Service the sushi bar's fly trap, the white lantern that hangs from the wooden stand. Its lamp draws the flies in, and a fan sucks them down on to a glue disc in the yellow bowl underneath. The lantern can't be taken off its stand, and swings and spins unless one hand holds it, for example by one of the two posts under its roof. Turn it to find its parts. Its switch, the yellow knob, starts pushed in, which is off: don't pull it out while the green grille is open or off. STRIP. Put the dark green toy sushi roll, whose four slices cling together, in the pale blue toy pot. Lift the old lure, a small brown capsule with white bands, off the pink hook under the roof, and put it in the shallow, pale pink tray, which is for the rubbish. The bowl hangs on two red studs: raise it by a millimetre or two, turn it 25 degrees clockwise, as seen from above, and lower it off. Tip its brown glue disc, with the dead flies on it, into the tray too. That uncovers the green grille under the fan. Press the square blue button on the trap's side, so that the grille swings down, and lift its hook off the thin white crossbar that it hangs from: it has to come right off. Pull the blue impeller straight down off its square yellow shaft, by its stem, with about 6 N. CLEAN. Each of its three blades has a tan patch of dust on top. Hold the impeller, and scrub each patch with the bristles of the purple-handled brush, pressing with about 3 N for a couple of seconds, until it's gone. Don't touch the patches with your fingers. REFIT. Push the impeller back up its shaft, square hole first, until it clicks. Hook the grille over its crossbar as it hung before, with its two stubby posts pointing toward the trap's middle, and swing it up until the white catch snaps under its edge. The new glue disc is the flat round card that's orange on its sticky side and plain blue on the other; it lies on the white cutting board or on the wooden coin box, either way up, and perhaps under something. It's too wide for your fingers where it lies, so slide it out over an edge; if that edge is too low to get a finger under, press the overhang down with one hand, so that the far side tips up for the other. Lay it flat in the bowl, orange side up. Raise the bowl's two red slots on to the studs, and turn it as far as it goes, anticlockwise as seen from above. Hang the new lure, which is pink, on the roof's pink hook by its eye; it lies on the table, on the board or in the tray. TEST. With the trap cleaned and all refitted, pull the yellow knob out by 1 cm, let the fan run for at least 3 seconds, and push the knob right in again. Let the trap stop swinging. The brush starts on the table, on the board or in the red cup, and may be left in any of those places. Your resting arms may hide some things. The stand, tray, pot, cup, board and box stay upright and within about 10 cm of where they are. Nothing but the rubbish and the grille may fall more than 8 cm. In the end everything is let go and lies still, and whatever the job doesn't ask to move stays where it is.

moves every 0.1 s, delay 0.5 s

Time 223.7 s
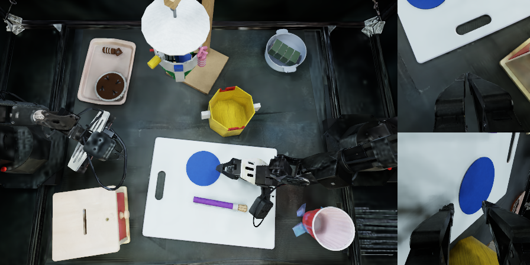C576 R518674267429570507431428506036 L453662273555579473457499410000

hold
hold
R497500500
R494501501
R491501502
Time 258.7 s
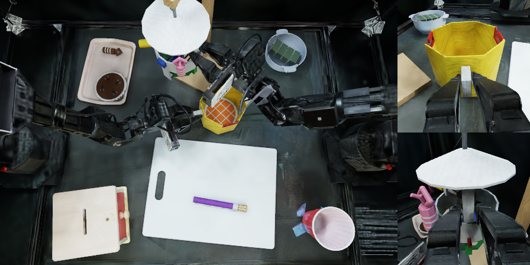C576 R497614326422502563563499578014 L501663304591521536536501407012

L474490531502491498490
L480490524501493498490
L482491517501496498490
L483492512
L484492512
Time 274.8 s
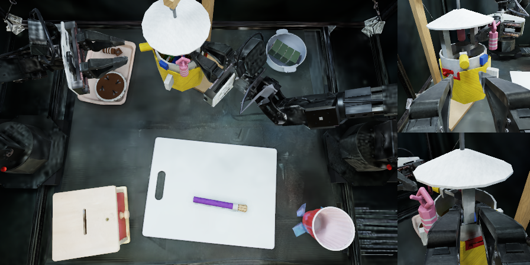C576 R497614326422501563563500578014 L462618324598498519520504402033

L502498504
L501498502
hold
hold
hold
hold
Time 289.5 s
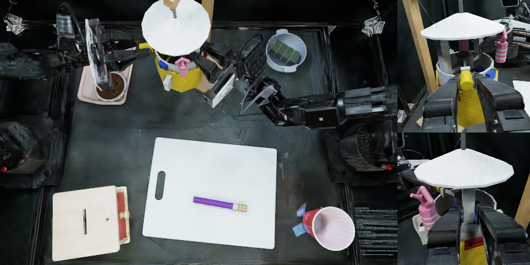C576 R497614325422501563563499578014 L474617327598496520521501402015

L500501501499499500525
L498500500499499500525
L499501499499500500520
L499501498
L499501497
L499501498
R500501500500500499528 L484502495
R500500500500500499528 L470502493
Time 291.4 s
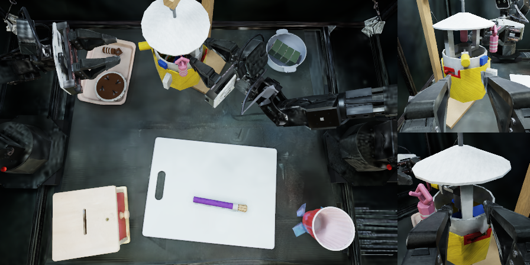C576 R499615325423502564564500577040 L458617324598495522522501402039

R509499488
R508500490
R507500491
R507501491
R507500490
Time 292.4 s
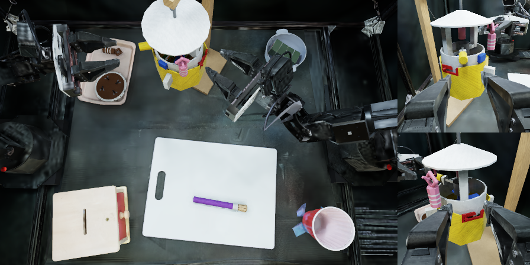C576 R509614318423502564564500577040 L457618324598496521521500402039

R500501496
R500501497
R500500498
hold
hold
hold
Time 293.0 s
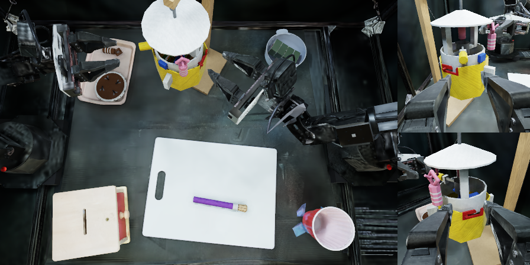C576 R509614317423502563563500577040 L457618324598496521521500402039

hold
hold
hold
hold
hold
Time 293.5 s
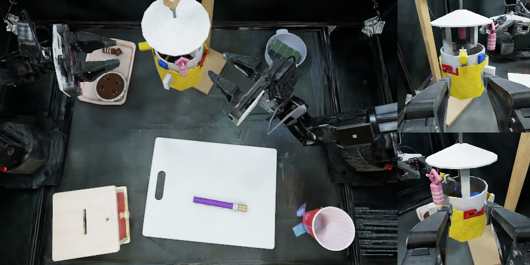C576 R510614316422502563563500578040 L457618324598496521521500402039

hold
hold
hold
hold
hold
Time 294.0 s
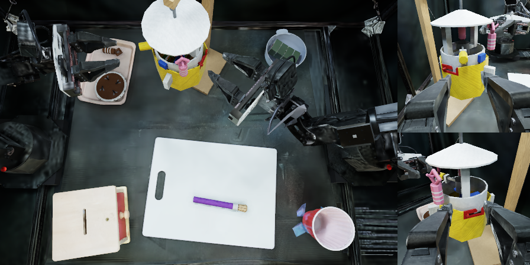C576 R509614316422502563563500578040 L457618324598496521521500402039

hold
hold
hold
hold
hold
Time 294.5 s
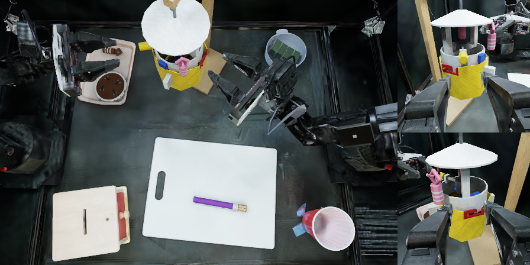C576 R509614316422502563563500578040 L457618324598496521521500402039

done
